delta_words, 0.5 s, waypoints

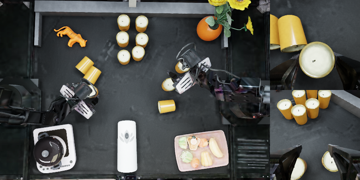R 172 746 142, -45 74 49, 74 1 67, 54. L -158 819 50, 46 75 48, 71 1 -70, 54. Camera 856, 3 100 7, 100 -3 0

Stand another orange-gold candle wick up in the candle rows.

R right 82 down 24 near 31 ccw 2 tipright 1 open 1 L right 1 tipaway 0 open 1
